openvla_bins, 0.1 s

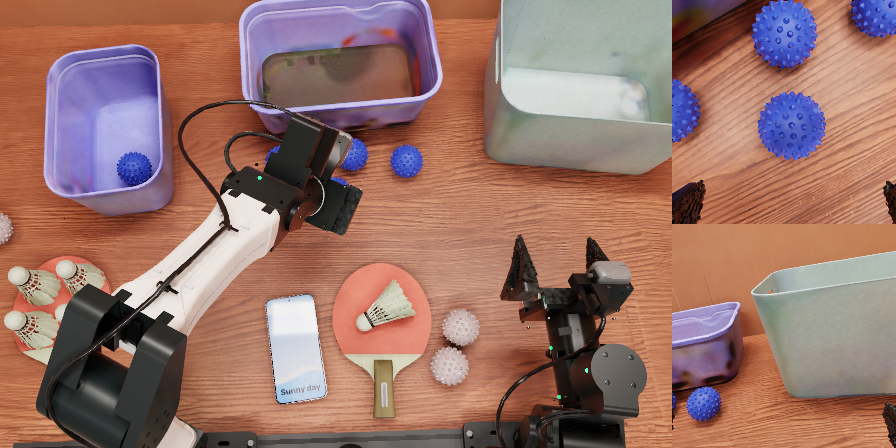R 285 32 746, -3 -93 38, 99 3 16, 93. L -20 -48 859, 23 -10 97, 89 42 -17, 82. Camera 893, 0 -35 -94

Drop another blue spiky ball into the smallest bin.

128 128 128 128 128 128 253 128 128 128 128 128 127 223
